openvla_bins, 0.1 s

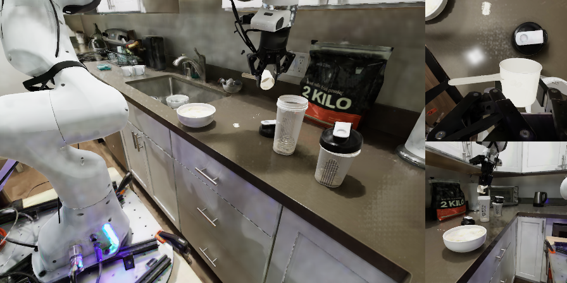R 169 -186 675, 1 72 69, 99 -11 9, 45. Camera 408, 0 -86 -50

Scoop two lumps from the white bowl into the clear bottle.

136 129 122 126 122 125 14
